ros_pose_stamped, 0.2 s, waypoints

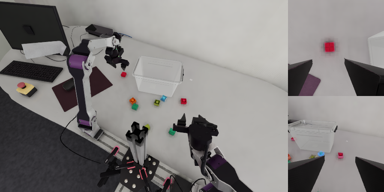R 241 -126 197, 88 28 -38, 33 -94 6, 62. L 424 401 102, 23 4 -97, 11 -99 -1, 63. Camera -83 -64 716, 51 28 -82, 48 -88 0
right_pose: {position: {x: 0.2413, y: -0.1257, z: 0.1974}, orientation: {x: -0.816, y: -0.156, z: -0.553, w: 0.069}}
right_gripper: {position: 0.0621}
left_pose: {position: {x: 0.4235, y: 0.4009, z: 0.1024}, orientation: {x: -0.992, y: -0.054, z: -0.114, w: 0.012}}
left_gripper: {position: 0.0634}

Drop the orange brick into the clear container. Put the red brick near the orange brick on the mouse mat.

right_pose: {position: {x: 0.2449, y: -0.0536, z: 0.1804}, orientation: {x: -0.852, y: -0.252, z: -0.449, w: 0.100}}
right_gripper: {position: 0.0622}
left_pose: {position: {x: 0.4278, y: 0.3982, z: 0.0849}, orientation: {x: -0.994, y: -0.055, z: -0.093, w: 0.007}}
left_gripper: {position: 0.0621}
